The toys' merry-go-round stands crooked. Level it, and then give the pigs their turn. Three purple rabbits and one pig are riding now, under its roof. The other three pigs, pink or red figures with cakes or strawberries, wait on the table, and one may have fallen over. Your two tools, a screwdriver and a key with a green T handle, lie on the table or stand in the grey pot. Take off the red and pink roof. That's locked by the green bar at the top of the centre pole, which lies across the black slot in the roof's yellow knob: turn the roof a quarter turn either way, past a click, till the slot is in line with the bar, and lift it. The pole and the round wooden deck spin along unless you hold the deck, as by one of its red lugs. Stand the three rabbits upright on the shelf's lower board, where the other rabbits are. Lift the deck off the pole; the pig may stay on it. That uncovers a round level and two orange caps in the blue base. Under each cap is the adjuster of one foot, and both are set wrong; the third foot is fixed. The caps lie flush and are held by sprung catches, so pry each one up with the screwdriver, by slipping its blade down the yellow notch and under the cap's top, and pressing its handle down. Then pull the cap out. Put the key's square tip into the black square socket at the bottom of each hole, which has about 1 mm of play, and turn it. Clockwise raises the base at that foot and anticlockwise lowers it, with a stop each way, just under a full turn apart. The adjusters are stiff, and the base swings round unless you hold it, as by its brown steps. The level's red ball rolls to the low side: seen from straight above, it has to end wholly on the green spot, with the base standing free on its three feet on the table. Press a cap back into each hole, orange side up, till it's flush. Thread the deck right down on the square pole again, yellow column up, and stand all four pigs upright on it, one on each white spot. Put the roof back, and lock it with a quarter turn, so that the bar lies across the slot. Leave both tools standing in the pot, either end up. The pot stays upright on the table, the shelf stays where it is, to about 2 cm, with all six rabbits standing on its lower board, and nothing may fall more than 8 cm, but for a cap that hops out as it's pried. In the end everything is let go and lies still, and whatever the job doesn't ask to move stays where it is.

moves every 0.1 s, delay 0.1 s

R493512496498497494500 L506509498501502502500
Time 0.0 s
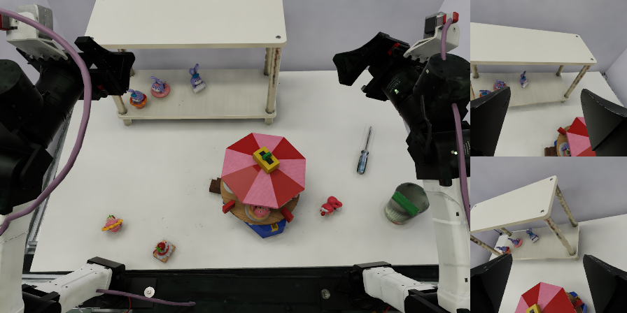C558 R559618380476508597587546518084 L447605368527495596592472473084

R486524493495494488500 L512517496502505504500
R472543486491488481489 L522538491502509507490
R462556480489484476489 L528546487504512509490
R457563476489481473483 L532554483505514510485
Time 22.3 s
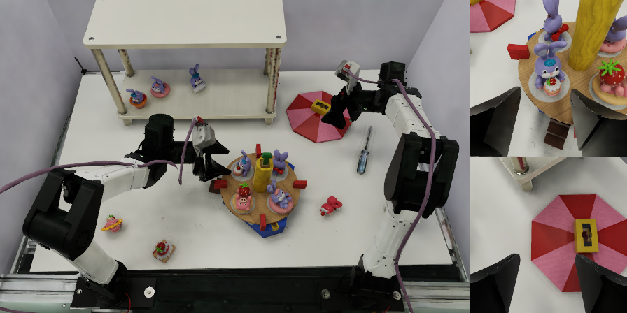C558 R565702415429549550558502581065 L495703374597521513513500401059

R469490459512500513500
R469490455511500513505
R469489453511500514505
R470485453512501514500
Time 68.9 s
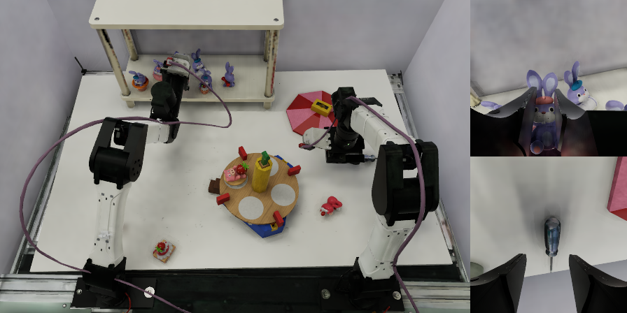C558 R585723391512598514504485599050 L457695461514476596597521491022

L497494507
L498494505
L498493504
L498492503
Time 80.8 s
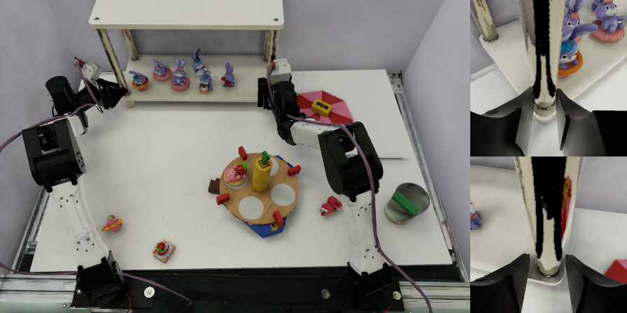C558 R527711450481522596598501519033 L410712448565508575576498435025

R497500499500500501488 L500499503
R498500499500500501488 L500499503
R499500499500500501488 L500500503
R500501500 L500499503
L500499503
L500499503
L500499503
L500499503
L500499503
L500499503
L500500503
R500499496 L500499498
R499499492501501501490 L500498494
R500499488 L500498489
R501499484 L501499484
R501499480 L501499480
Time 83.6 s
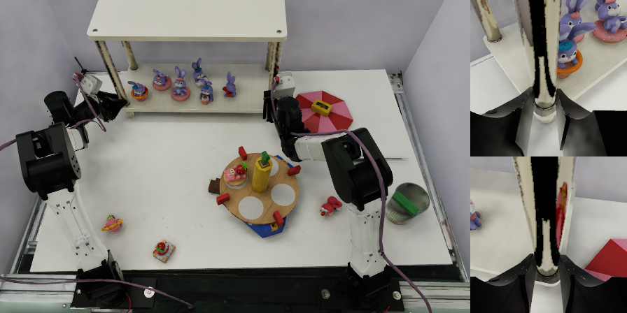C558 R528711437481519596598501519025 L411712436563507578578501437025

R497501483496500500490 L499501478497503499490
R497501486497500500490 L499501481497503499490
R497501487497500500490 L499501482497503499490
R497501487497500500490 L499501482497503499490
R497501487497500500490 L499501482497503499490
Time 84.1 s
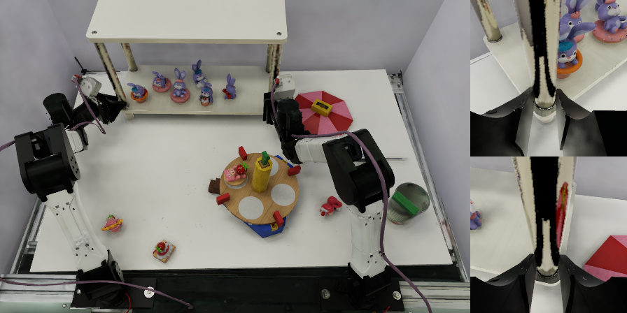C558 R528711436481519596598501519025 L411712435563507578578501437025

R498501488497500500490 L499501484497503499490
R498501493 L500501487498503499490
R499501496 L500501489498502499490
L501500492
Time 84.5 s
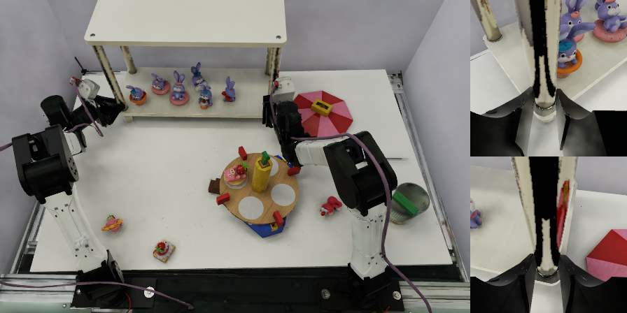C558 R527711433481521596598501519025 L410712432563507577577500437025

L502500494
L502500495
L502501495
L502500496
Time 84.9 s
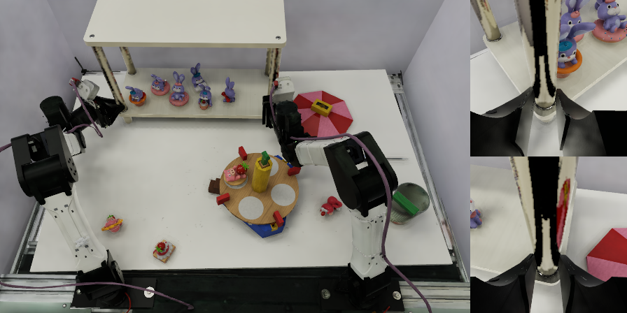C558 R527711433481521596598501519025 L410712432563508577577500437025

L502501491
L502501487
L502501487
L502501491
L503500495499503499490
L503500496499503499490
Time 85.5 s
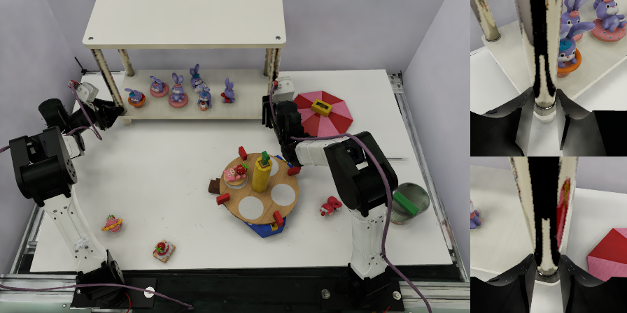C558 R527711433480522596598501520025 L410712429563508578578500437025

L503500496499503499525
L503501496499503499525
L503500497499502499522
L502496502
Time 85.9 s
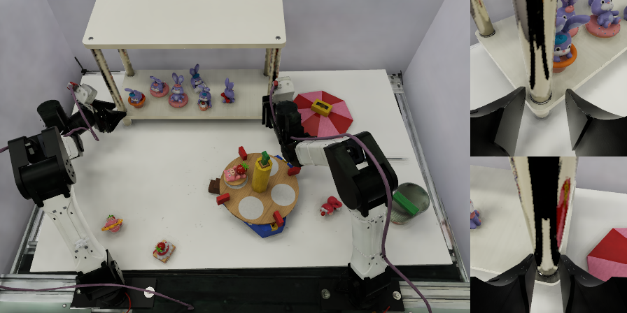C558 R527711433480522596598501520025 L410713427565509575576496435049

L503495505
L502494505503499502500
L501495505502499502500
R501500501500501500526 L493493494502500502500
R501500501500501500526 L487491483502501501500
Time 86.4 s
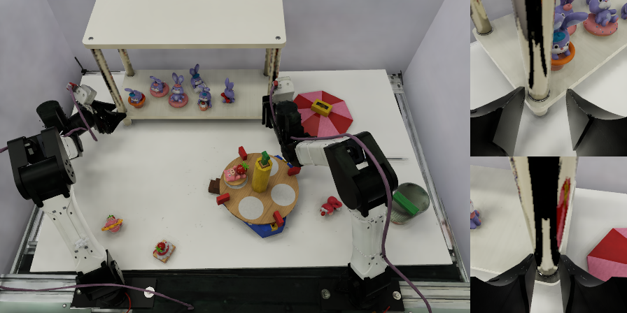C558 R527711433481522596598502519028 L410713427565509575576497435049

R503496490500501499522 L480491472
R505492479 L474493464499500500500
R507489466500499496500 L485497467497500501500
R506478460501497496500 L503499471496501502500
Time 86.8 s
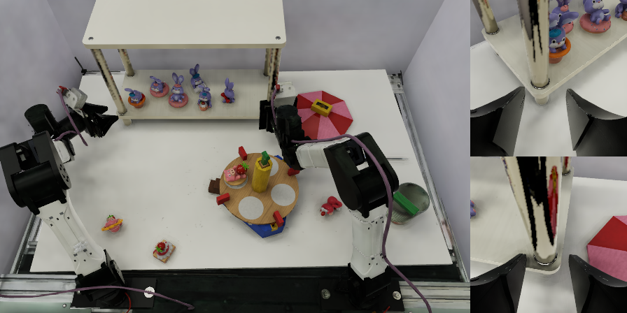C558 R529715427482526595598503517050 L403709419564508577577499436049

R507483463497492492500 L536500472494504503506
R509490470493489488500 L558501471492506504506
R514501477487483483500 L573501469491507505507
R519512479482479478500 L577499468490506506500
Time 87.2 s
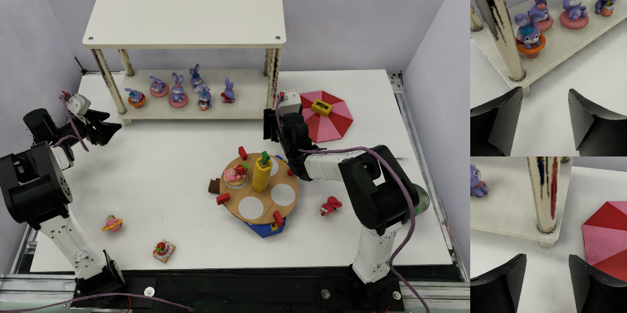C558 R530711417478532592597500523050 L417705410568513572573500431056

R525515481480476476500 L573502466490505507505
R527510485480476476500 L571505465488503507500
R523500487483474477500 L569507465488503508505
R521495486484472479500 L568509465487503508500
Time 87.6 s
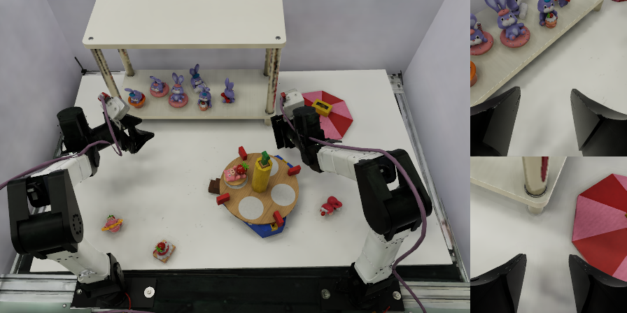C558 R539718413474556578592489539050 L444699398574521564565502424061

R523495483484472479500 L566509465487503509505
R525496481483471480500 L565510464487503509500
R528498480483471480500 L563509462487502510500
R529501479482470480500 L562507461487501510500
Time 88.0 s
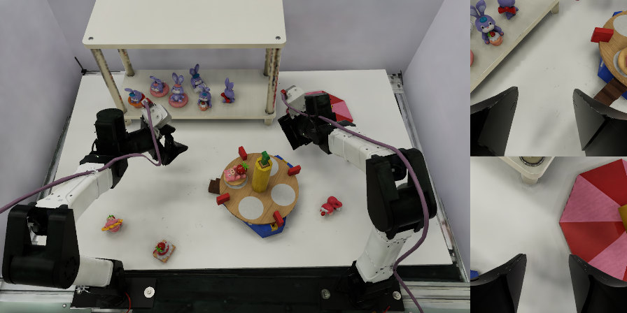C558 R547717410471572563580482558050 L468696385579531554555504417066

R531507477480470479500 L560503461489501509500
R532513474477469479500 L560496463491500509500
R534516472475468479500 L558490470494500507500
R536514470474468480500 L556487475496500505500
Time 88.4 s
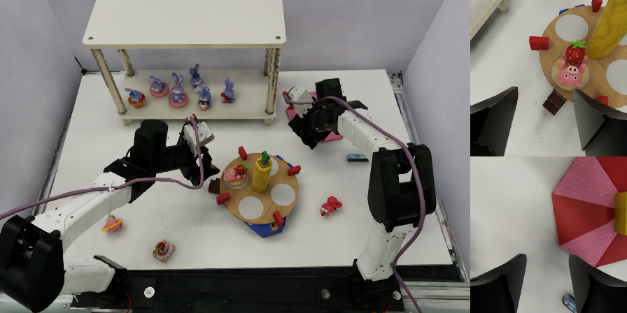C558 R557718406475587543562480576050 L490695368581542542545503411066

R539510470473467480500 L547492482497499504500
R541507470472467479500 L541499487496499504500
R545505471471466478500 L531506495496499504500
R547504471470466478500 L525508499496499503500
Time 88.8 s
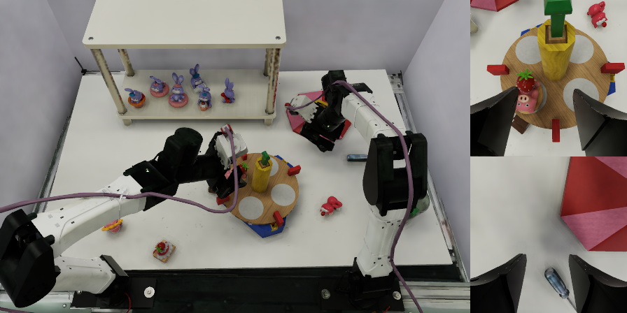C558 R567721402486597517539489592050 L504692358582544537539504408066

R545503474471469480500 L515506504497498502500
R543501477472471482500 L510503507498497501500
R535500481476476485500 L507501509499497500500
R530500484479479488500 L507500509
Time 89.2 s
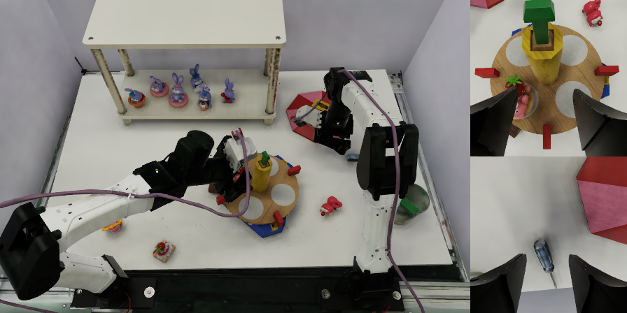C558 R579723399503600495517504598050 L506693357581546536540503408066

R521500487484484492500 L507500508
R515500490487487495500 L507501508
R510500491490491498500 L506501507
R507499492492493500500 L504500504
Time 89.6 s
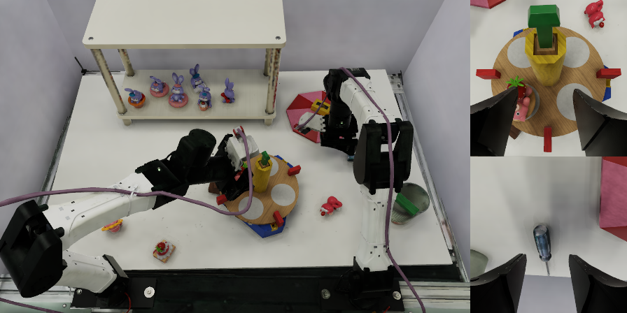C558 R583724398511599488509511599050 L507694359580547537541502409066

R505499492492494501500 L503498502
R504499492493494501500 L502496501
R504500492493495501500 L502496501
R504500491493495501500 L501497502
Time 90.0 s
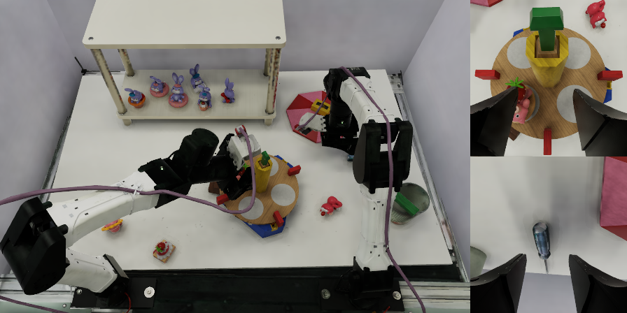C558 R583723398512598487508512599050 L507694359580548537541502409066

R503500492494496501500 L501497501
R502500494495497501500 L501498501
R500500496497498501500
hold
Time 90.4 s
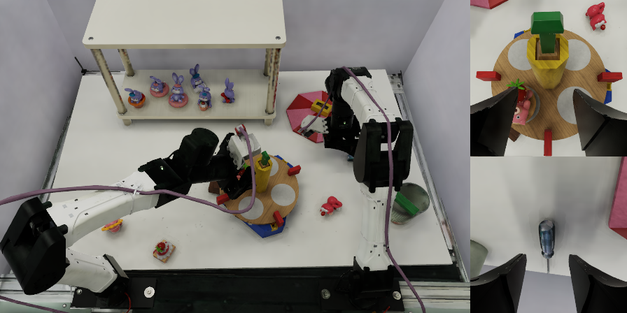C558 R584723396512598482504517598050 L508693359580547538541502409066

hold
hold
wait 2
L510504505500500499500
L521507509
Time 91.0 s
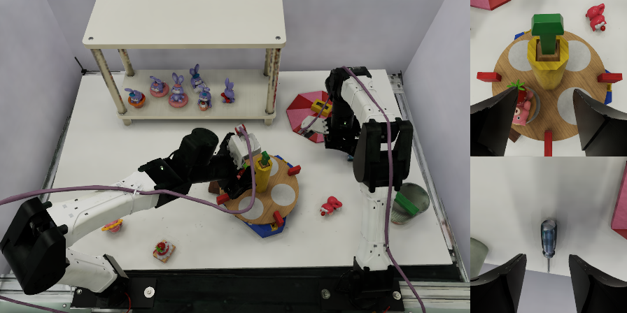C558 R584723395512598482503518598050 L508693360580546538541502409066

L528512512
L530514512
L523511509500500499500
L518508508500499499500
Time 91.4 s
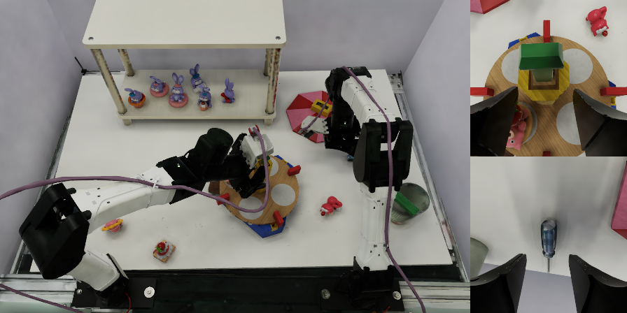C558 R584723395512598482503518598050 L516699362580548536540501408066

L511502505
L506498503
L503497502
L502497501
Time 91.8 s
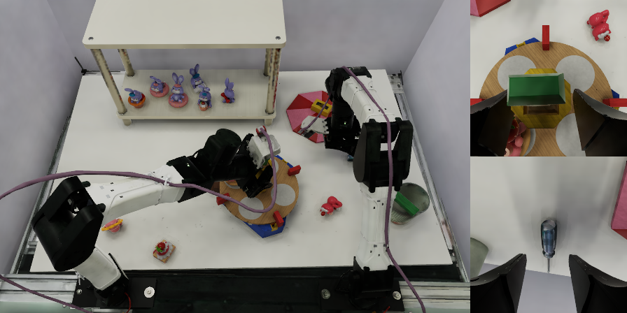C558 R584723395512598482503518598050 L519700363580547536541501409066

L501497501
L501498501
L501499500500500500495
L501499500500500500495
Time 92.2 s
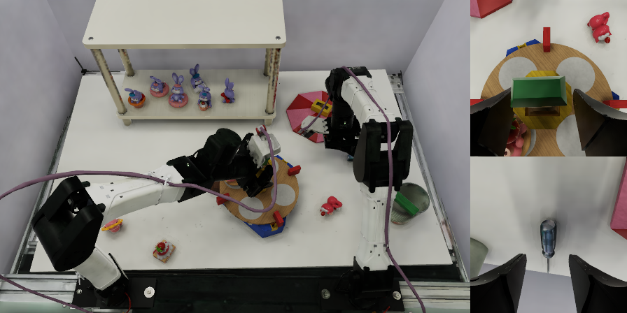C558 R584723396512598482503518598050 L519700364580547537541501409065

L500500500500500500494
L500501500499500500494
L499502500499500500494
L499502500499500500494
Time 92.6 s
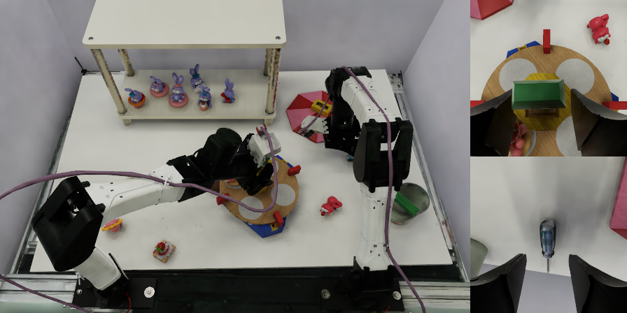C558 R584723396512598482504518598050 L519699364580547537541501409056

L500502500500500500494
L500501500500500500494
L500501499500500500494
L499501500500500500494
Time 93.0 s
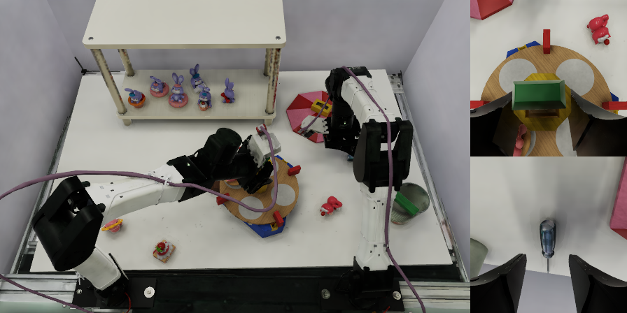C558 R584723396512598482504518598050 L519699364580547537541501409048

L499501500500500500494
L499501500500500500494
L500502499500500500494
L499502499500500501494
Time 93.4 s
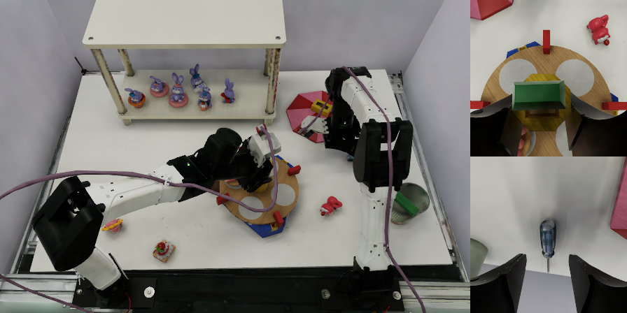C558 R584723396512598482504518598050 L520699364581546537541501409040

L499502499500500501494
L499502500500500501495
L499502500500500501495
L499502500500500501507
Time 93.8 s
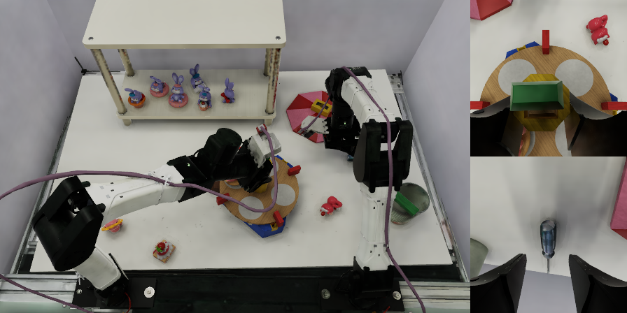C558 R584723396512598482504518598050 L520699364581546537541501409040

L499502500
L499502500
L499502500
hold
hold
L499502500
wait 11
L501491501501500499500
L503480502502500498500
L503469502
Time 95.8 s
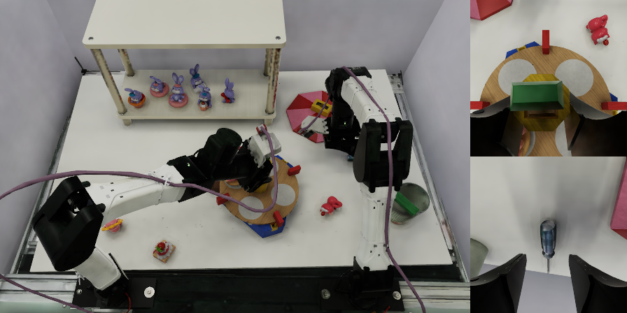C558 R584723396512598482504518598050 L519699364581547537541501409040

L503457501
L504445502502500496500
L505435502503500495500
L506428502504500493500
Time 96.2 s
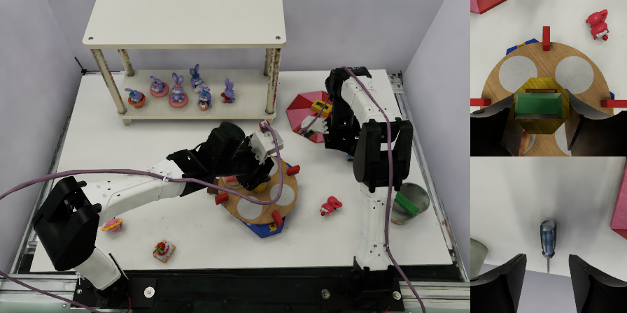C558 R584723396512598482504518598050 L519695363578553535541500409040

L506426502505500492500
L506426502505500492500
L507423502506500491500
L507423502506500490500
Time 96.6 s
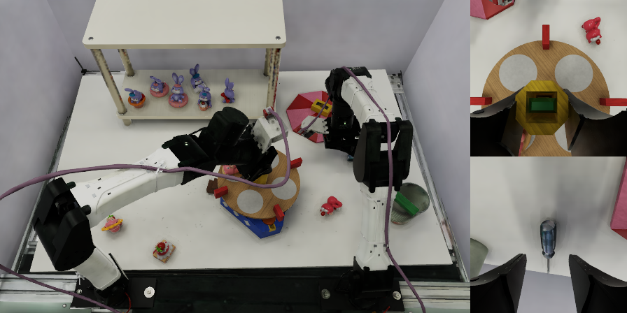C558 R584723396512598482504518598050 L519685363576555534541500409040

L506429501505500491500
L506441501505500492500
L506449501504500492500
L505459501504500492500
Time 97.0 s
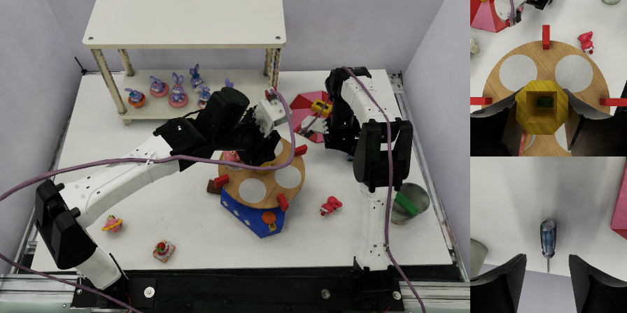C558 R584723396512598482504518598050 L519671363577553535541501409040

L505465501505500492500
L505468501505500491500
L506468501505500491500
L506468501505500491500
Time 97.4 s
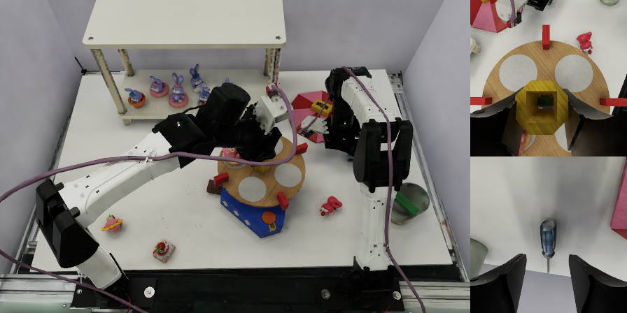C558 R584723396512598482504518598050 L519670363577554534541500409040

L506468501505500491500
L506470501505500491500
L505474501505500492500
L504479501504500493500
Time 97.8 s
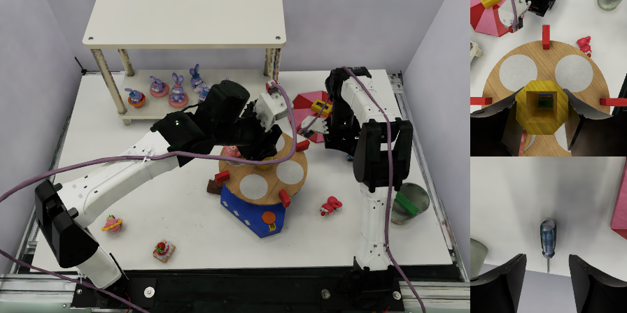C558 R584723396512598482504518598050 L520667364578552535541501409040

L503482500503500494500
L503482500503500494500
L502483500503500494500
L502484500504500495500
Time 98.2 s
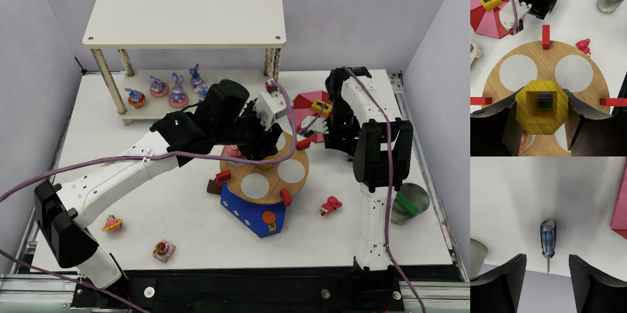C558 R584723396512598482504518598050 L520666364578551536541500409040

L502488501503501496500
L502495501
L502500501
L501503501
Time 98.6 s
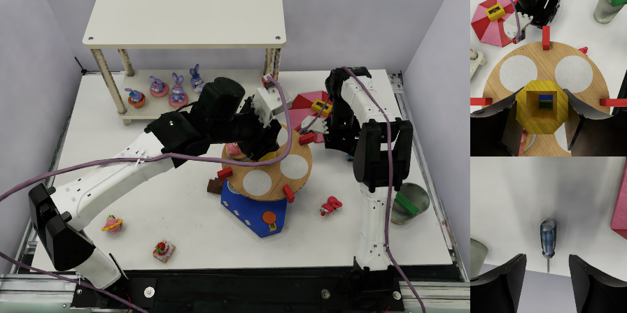C558 R584723396512598482504518598050 L521662363581546537541501409040

L501503501
L501503502
L501503502
L501503501
L501504501
L501504501
L500504501
L500504501
L500504501500500501490
L500504501
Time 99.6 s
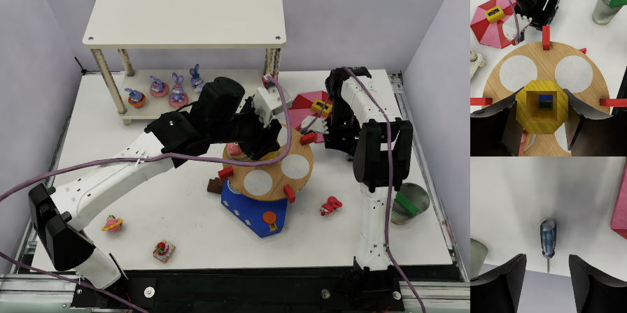C558 R584723396512598482504518598050 L521662363581545536541501409040

L501504500
L501504500
L500504501
L497497499498499504490
L495490497496499506490
L495475497496499505490
L493465497498499503490
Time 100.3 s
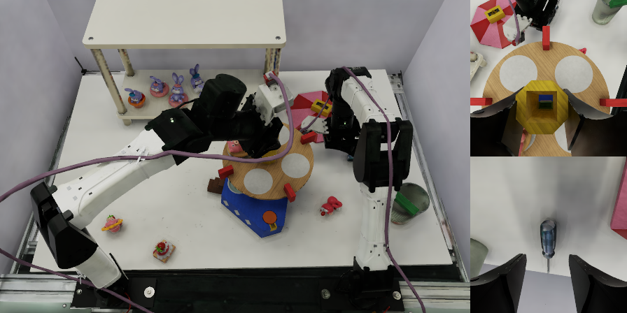C558 R584723396512598482504518598050 L522658364581546536540501409040

L477468500498496500490
L461479503497494500490
L442500505493490503490
L427505507492487504490
